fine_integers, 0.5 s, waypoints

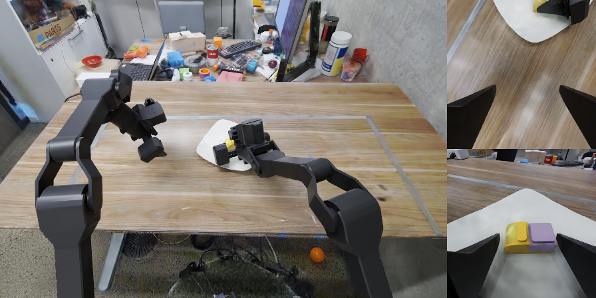R 596 -2 26, 79 33 -51, 38 -92 -1, 80. L 521 228 106, 26 -37 -89, -89 -46 -7, 86. Camera 17 25 622, 68 1 -73, 1 -100 -1
59593,-230,2635,-25221,-4960,-14296,7992,52091,22777,10571,24575,-15260,6399,8600

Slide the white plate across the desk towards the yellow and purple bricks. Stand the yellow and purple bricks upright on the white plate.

54822,-2198,9192,-25201,-4962,-14298,8120,52098,22769,10589,24568,-15256,6397,8600
